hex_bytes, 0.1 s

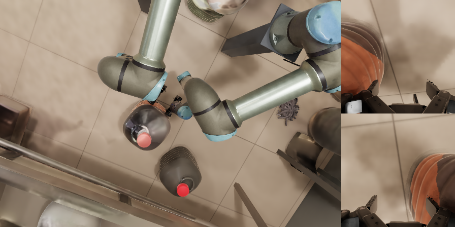R 61 1396 -259, -24 97 -3, -56 -17 -81, 87. L -1 1360 -196, 30 90 -30, 62 5 78, 87. Camera 1531, 4 97 -22, 100 -5 0

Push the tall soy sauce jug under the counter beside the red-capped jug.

7F58147F08008008000007EC7D67E180A800803019
